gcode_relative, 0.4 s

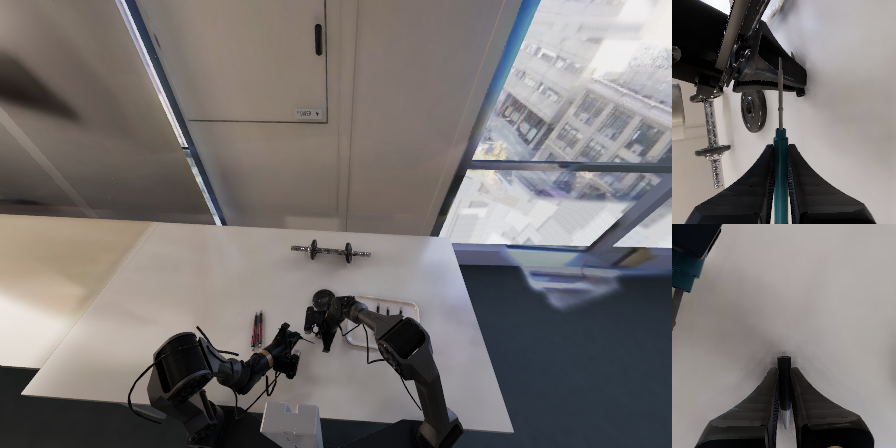R 275 25 13, -3 33 -94, 100 2 -2, 9. L 237 105 69, 71 -45 -54, -52 18 -83, 9. Camera -100 -42 952, 71 4 -71, 6 -100 1

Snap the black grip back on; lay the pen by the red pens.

T1 G91 G1 X-15.5 Y-16.9 Z23.3 A0.3 B4.9 C-4.2 S0.0
T2 G91 G1 X0.0 Y0.0 Z0.0 A0.0 B0.0 C0.0 S0.0
